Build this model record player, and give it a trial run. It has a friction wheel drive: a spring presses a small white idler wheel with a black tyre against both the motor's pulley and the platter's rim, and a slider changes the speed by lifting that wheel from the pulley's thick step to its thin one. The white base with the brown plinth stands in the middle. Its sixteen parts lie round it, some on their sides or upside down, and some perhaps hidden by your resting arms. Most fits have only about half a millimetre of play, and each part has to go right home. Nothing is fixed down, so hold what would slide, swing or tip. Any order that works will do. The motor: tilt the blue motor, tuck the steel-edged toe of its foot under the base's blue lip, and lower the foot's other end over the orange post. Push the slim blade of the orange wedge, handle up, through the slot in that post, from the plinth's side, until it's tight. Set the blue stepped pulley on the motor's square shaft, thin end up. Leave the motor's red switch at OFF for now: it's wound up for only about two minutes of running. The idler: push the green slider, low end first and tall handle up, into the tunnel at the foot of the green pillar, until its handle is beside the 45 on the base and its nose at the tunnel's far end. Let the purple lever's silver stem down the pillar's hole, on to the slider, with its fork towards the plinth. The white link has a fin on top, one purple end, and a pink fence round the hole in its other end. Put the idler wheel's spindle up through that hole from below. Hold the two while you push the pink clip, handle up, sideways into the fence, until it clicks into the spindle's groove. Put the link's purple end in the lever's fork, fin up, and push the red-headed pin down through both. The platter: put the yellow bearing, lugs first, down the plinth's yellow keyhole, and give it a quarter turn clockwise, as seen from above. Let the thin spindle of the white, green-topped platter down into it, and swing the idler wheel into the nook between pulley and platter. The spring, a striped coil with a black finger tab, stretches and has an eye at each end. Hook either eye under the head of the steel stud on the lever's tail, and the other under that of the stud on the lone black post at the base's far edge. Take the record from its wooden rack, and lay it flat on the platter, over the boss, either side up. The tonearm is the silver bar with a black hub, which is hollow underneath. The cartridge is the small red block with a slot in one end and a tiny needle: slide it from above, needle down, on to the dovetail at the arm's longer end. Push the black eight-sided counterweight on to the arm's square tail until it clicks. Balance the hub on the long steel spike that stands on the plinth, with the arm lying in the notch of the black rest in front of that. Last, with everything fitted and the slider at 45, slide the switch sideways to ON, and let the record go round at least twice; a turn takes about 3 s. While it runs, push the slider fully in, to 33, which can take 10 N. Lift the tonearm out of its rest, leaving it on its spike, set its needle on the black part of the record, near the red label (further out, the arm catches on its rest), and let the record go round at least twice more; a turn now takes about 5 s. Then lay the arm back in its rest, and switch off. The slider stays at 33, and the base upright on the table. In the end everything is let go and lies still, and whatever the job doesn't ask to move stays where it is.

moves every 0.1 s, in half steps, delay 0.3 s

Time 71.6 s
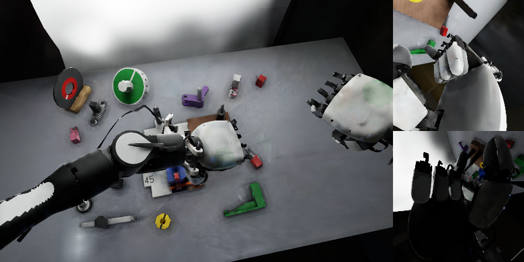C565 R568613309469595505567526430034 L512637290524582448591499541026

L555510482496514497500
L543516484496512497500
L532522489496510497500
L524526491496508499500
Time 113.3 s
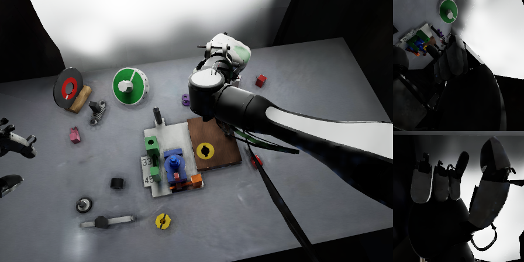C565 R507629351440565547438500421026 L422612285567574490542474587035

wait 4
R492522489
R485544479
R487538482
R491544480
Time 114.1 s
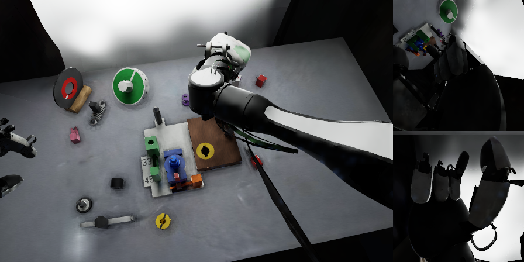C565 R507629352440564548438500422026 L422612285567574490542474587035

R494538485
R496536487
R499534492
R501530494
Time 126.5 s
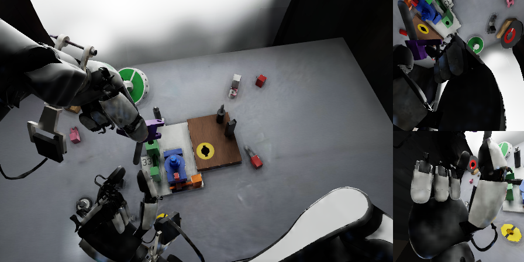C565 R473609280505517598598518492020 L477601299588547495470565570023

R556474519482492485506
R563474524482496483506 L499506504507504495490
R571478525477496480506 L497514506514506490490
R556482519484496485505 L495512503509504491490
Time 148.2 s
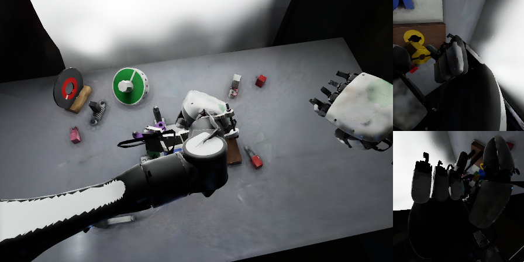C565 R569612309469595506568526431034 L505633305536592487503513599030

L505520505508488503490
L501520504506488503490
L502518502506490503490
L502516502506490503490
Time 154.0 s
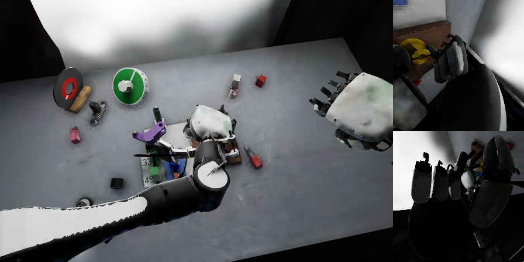C565 R569612309469595506568526431034 L507649309533594496514500599030

L500504498
hold
hold
hold
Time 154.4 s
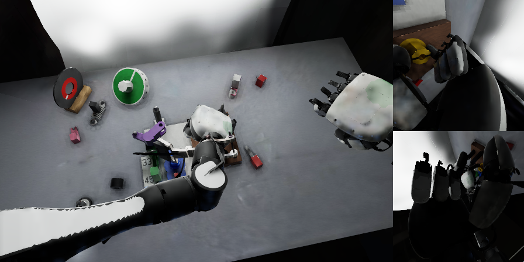C565 R569612309469595506568526431034 L507649309533594495515500599030

L500502498500518500490
L500502500500534500490
L500502498500540498490
L500502498498542498490
L498502500498542500490
L498502500500540500490
L500500502500540498490
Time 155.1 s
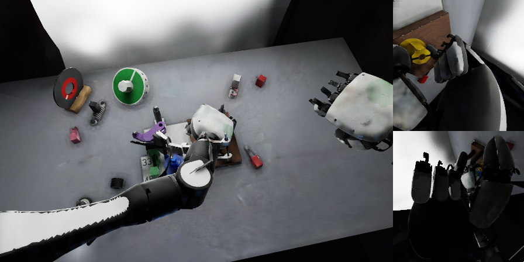C565 R569612309469595506568526431034 L507649309531594488535500594030

L500498502500540500490
L500498502500540500490
L502498502498540498490
L500498502498540498490
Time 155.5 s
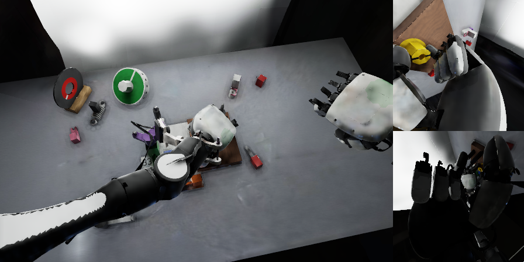C565 R569612309469595506568526431034 L507649309527594480560500580030

L500498502498540498490
L502500502500540500490
L504500501498540500490
L504498501498538500490
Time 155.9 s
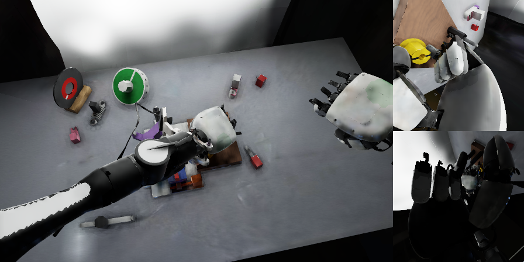C565 R569612309469595506568526431034 L507649309520594474580500560030

L504498501500540500490
L504498501500532500490
L504498501498524500490
L502498500500520500490
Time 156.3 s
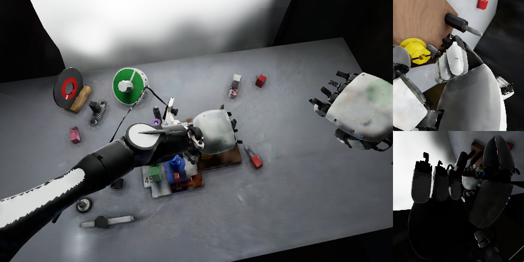C565 R569612309469595506568526431034 L508649309513594469592500539030

L504498501500520498490
L502498500500512498490
hold
hold
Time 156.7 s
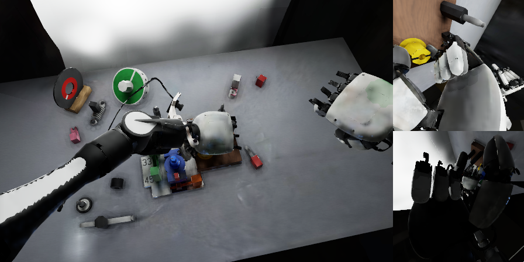C565 R569612309469595506568526431034 L508649309506594468598500521030

hold
L504498499
hold
L502498498500502502515
L500500500500502502515
L500500500500500500510
L500500502498498498506
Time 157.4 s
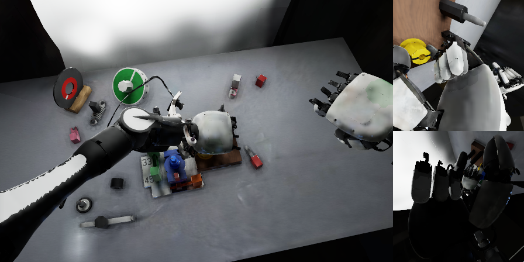C565 R569612309469595506568526431034 L508649310506594466599500517030

L497500504500496500505
hold
hold
hold
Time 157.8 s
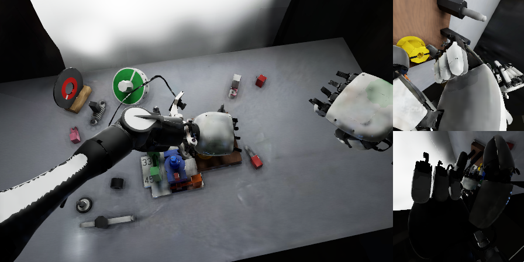C565 R569612309469595506568526431034 L508649309505594467599500515033

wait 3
L500482500
L500466500
L495436495
L486410498
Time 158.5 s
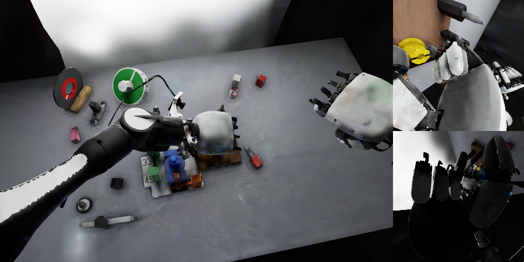C565 R569612309469595506568526431034 L508649309505594467599501516034

L465418491506498499500
L446436484506494499500
L435454478504494499500
L427468473504492501496
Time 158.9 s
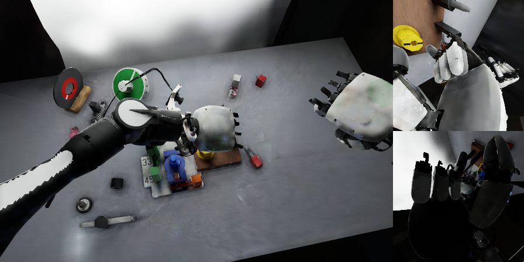C565 R569612309469595506568526431034 L507638307504594466599501516034

L424478470506492503500
L422482468506492503500
L448488480502494500500
L446492480502492500500
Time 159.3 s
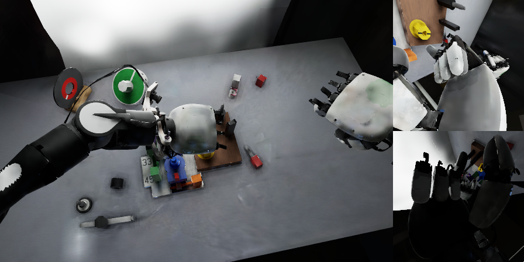C565 R569612309469595506568526431034 L496631303506595468598501520034

L437494474504492501500
L428494465504492503500
L418496467505488505494
L418498465506488503494
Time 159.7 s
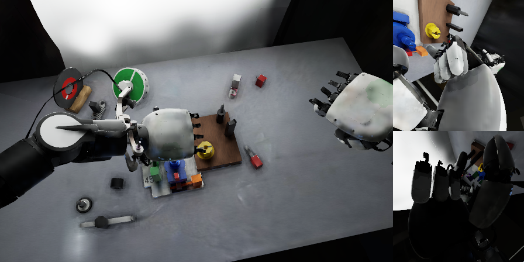C565 R569612309469595506568526431034 L486628299507596471597500524034

L421500464504488503500
L417504463501488504495
L416506465503488505500
L418506465504488503500
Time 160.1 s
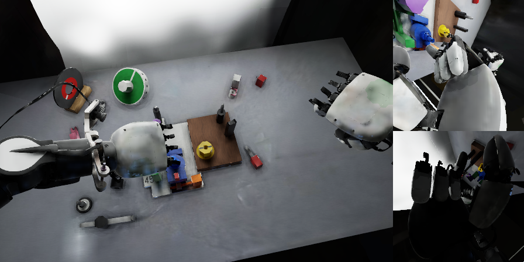C565 R569612309469595506568526431034 L473628293508597475596500529030

L419510461501490504500
L417514461501490504500
L419516461501490504500
L419524459501492506500
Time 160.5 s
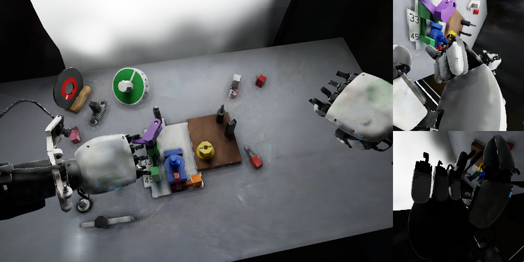C565 R569612309469595506568526431034 L459628287509597479593499536027

L423528462501492506500
L431530463497494506500
L452524472497496504500
L466526483
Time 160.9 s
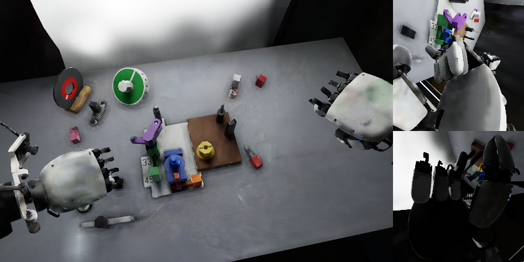C565 R569612309469595506568526431035 L446631281510598484591498542027

L478530486
L479532489
L487528490
L491522493500498500500
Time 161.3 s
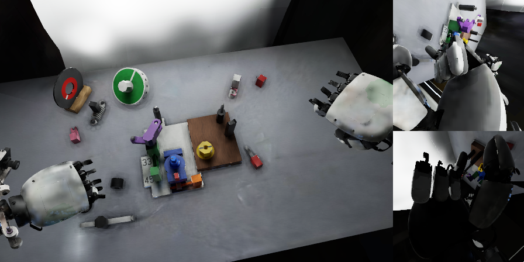C565 R569612309469595506568526431035 L438635277509598484590499544027

L491518495
L493518493
L493516495
L492514497
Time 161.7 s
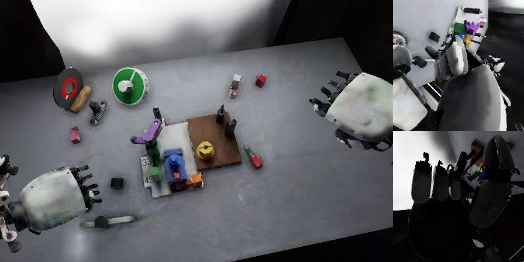C565 R569612309469595506568526431035 L435640276508598484589499545027

L494512497
L496508497
hold
hold
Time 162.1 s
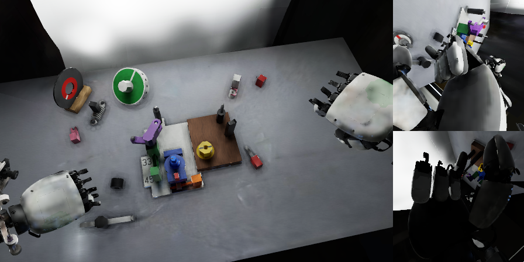C565 R569612309469595506568526431035 L434642275508598484589500545027

hold
hold
hold
hold
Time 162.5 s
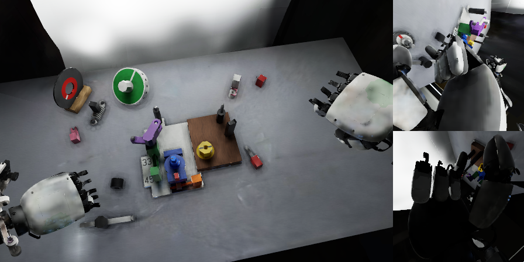C565 R569612309469595506568526431035 L433643275508598484589500545027

hold
L500518502
L502534502
L502542500
L505528497
L502522498
L502520498
L498520500
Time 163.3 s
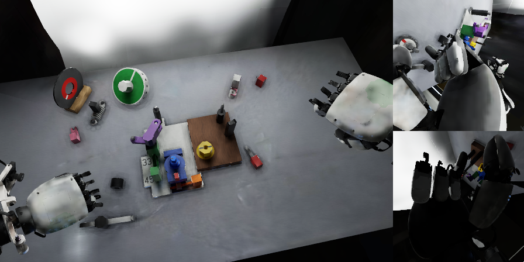C565 R569612309469595506568526431035 L433648275508598484589500545027

L500520498
L502518498
L502516500
L502516498
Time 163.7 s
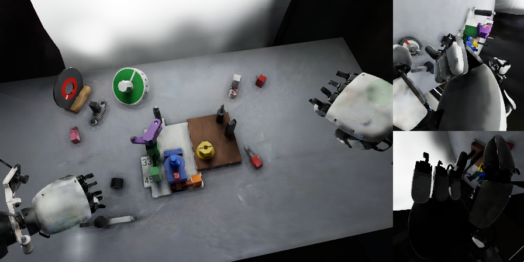C565 R569612309469595506568526431035 L433651275508598484589500545027

L500512500
L500506498
hold
L500500500500498500475
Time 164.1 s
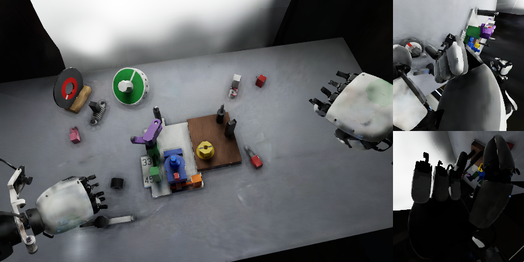C565 R569612309469595506568526431035 L433654275508598484589500545027

L500500500500498500475
L500500498500500500486
hold
hold
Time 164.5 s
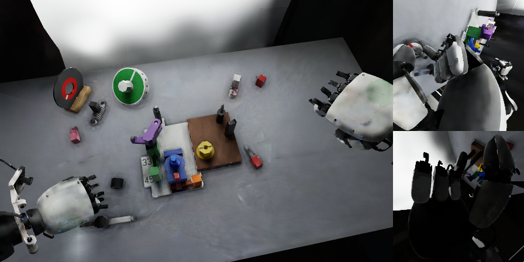C565 R569612309469595506568526431035 L433655275509598484589499546011

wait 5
L500476502
L502450502
L521426505502500498498
L538410514507496495498
L559428513505498495498
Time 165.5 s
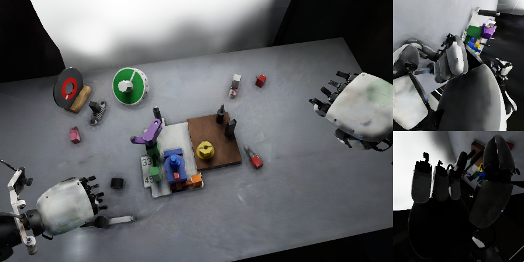C565 R569612309469595506568526431035 L433654274508598483589501545006

L571450509501498492498
L569464511499498492498
L578472508499500494498
L581478512499500496498
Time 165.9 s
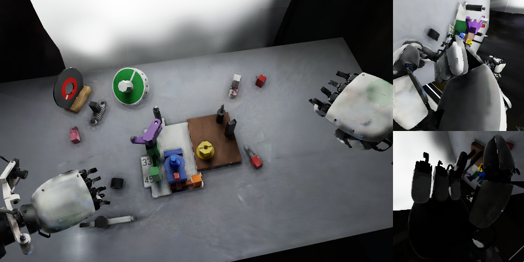C565 R569612309469595506568526431035 L440641275510598484588499547006

L583480511497500495498
L583482513498500498498
L587486511498500500498
L586488509498500500498
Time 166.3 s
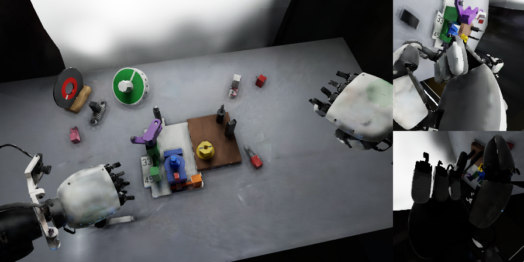C565 R569612309469595506568526431035 L453637276512597481588499547006

L588488507500498502498
L590490508499498504498
L588492505500498502498
L590492506502498502498
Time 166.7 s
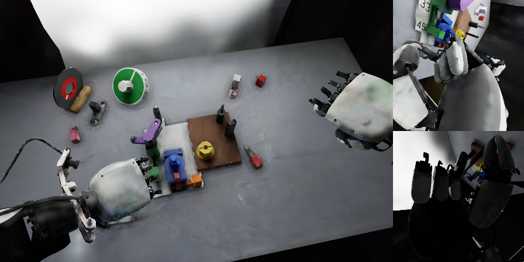C565 R569612309469595506568526431035 L466636278510597478587502549006

L590496504501496504498
L589498503502496502498
L592498504506496499498
L592502504508494499498
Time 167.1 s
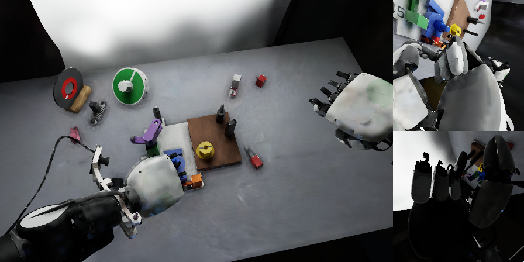C565 R569612309469595506568526431035 L480636279507597478585506553006

L589502501506494499498
L591506500505492497498
L593510502505490497498
L585512501505492497498
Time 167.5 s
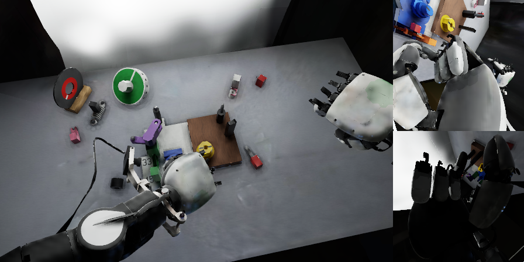C565 R569612309469595506568526431035 L492636281506598481582506557006

L585516503505492495498
L583522502505490495498
L576524504505490495498
L567534498501492496498
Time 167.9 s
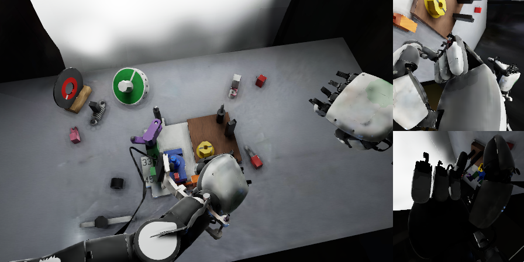C565 R569612309469595506568526431035 L507638281508598484578503563006

L553538498500492498498
L538538500500492500498
L531532499
L526524500500496500498
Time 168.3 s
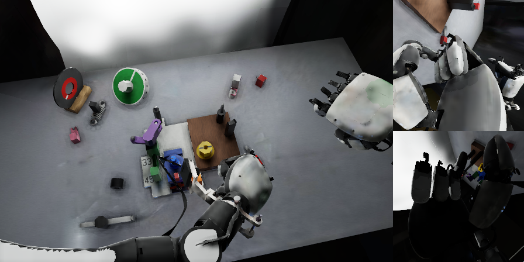C565 R569612309469595506568526431035 L521643282513598488572499569006

L516512502
L510512502
L506512501
L502516502
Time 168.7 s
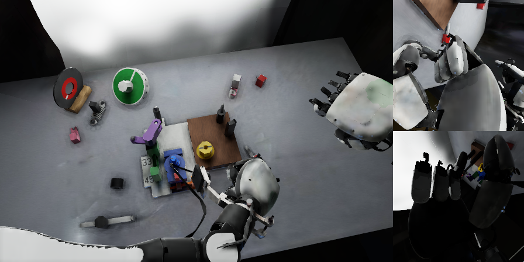C565 R569612309469595506568526431035 L525648282513598489570499572006

L502516500
L502514502
L504514501
L504508501
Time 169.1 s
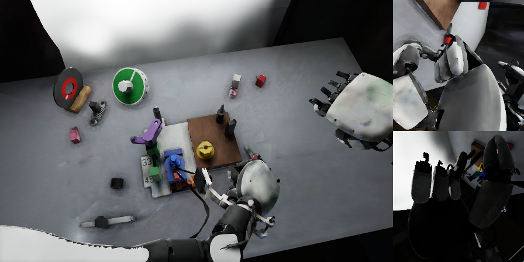C565 R569612309469595506568526431035 L526651282513599489569499573006

L504502501
L504498503
L504498503
L502498502
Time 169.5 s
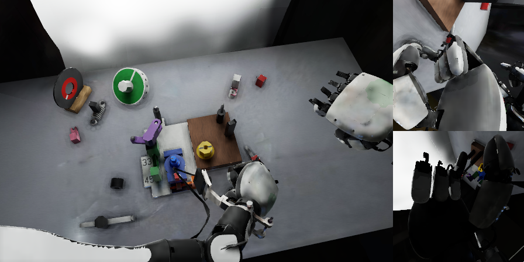C565 R569612309469595506568526431035 L526654282513599489569499573006

L502498502
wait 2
L502502500
L502504500
L500508500500498502499
L500510500
L500510498
L498510498
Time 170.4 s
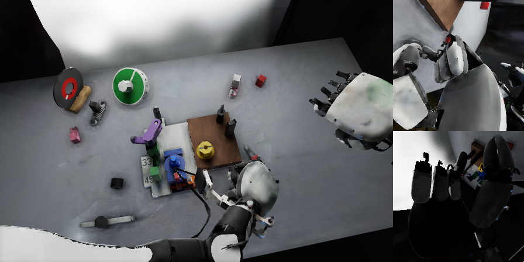C565 R569612309469595506568526431035 L526654283513599489569499573006

L500500500
L500500500
hold
hold
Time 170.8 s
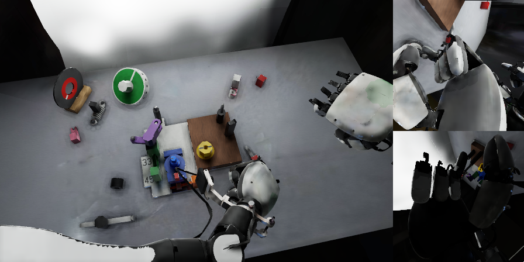C565 R569612309469595506568526431035 L527654283513599490569498573006

L500502500500500500522
L500502500500500500522
L498502500500500500513
L500500500500500500509
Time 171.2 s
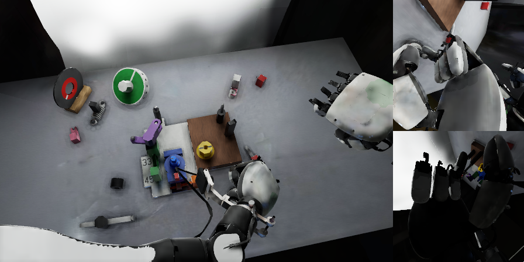C565 R569612309469595506568526431035 L527654283513599490568499573006

L500500498500500500506
L500500498500500500505
hold
hold
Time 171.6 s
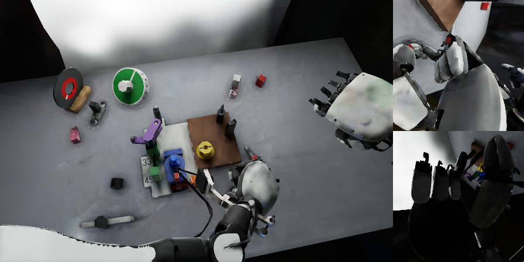C565 R569612309469595506568526431035 L527655283513599490568499573016

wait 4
R485512522501512508500 L500484502
R469524544503524519500 L500466502
R467524531499518518500 L500470502
R457530530495518519500 L495452507503502496500
R455532544499524520500 L483442505
R465522533497518518500 L487452508
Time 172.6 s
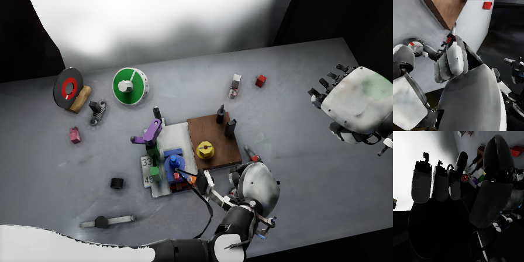C565 R569613314467594512560531426035 L527654282512598487568501573017

R460524524496514516500 L466464509495502495507
R463522533496518514500 L441472505485504492507
R464524537495520517500 L424470511487502492506
R458526536494520515500 L412470517489498492507
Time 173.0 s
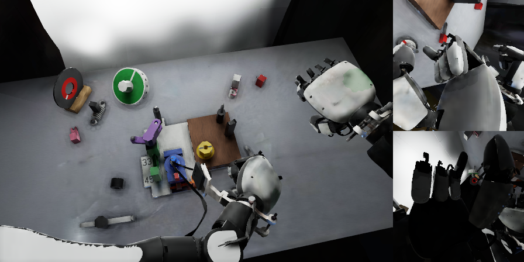C565 R562619321458589516545536418035 L525645282514598487570500572017

R458528538494520513500 L412468517489496490507
R454524539491520517500 L417470512487496490506
R455524540490520515500 L413470513490494488507
R455524542490520513500 L415470515492492485507
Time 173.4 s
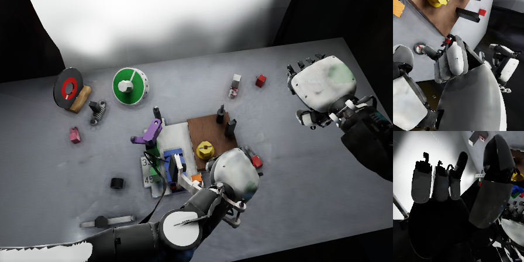C565 R558623328455587521530537412035 L513641282519595475571504570021

R455522542490520513500 L413472515492490485506
R453524541488520510500 L409474510492488485507
R453522543486520510500 L409474510492488485507
R453522541486520510500 L410476508492488485506
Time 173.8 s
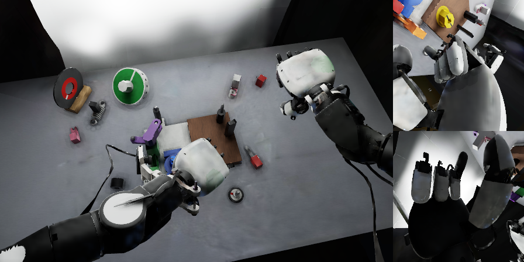C565 R553627336453585523514533407035 L500637282528590468570503571024

R453520541484520510500 L407476510495486483507
R453522541484520510500 L407476510498484484507
R455518542484518510500 L410478508502484484506
R458518538485518508500 L410480507502484484507
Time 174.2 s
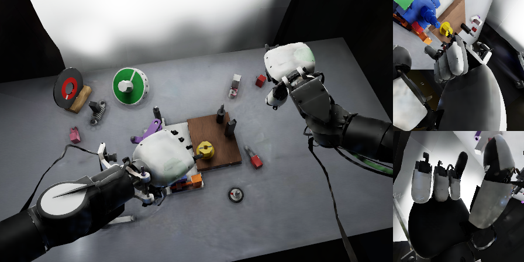C565 R547632344453585522499524403035 L487632283542583463566500575027

R458518538485518508500 L410478505502486484507
R458518538485518508500 L412478505502486486506
R458518536485518508500 L410478505504486488506
R460516536485520508500 L410478505505486491506
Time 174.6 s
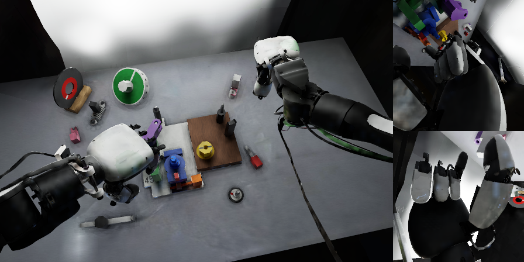C565 R542636352453586519485513402035 L473628283555577466559493580030

R461514532487518506500 L413478503505488493505
R469508520493510505500 L413478503505488495505
R474504508 L413476503507488495500
R486500500 L415478503509490497500
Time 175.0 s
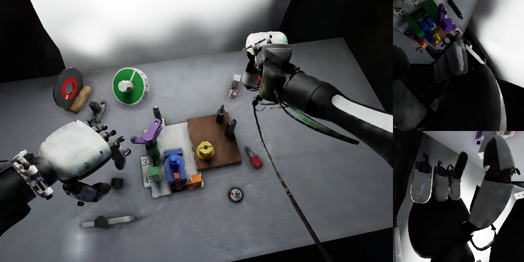C565 R538639359453587516471502404035 L459623284565571472551486585033

R496498501 L417480501510492502500
L419480500510494503500
L423480498507496505500
L446488498505496505500
